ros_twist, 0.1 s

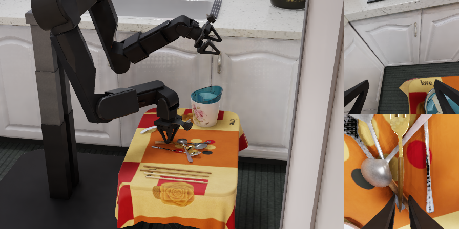R 454 -31 23, 1 -1 -100, -45 -89 0, 19. L 608 277 305, 86 10 -51, 2 -98 -18, 99. Base. Camera 756 -1801 1052, -14 88 -46, 99 16 0

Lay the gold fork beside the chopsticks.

right_twist: {linear: {x: 0.000, y: 0.000, z: 0.000}, angular: {x: 0.00, y: 0.00, z: 0.00}}
right_gripper: {position: 0.020}
left_twist: {linear: {x: 0.000, y: 0.000, z: 0.000}, angular: {x: 0.00, y: 0.00, z: 0.00}}
left_gripper: {position: 0.099}
cmd_vel: {linear: {x: 0.000, y: 0.000}, angular: {z: 0.00}}
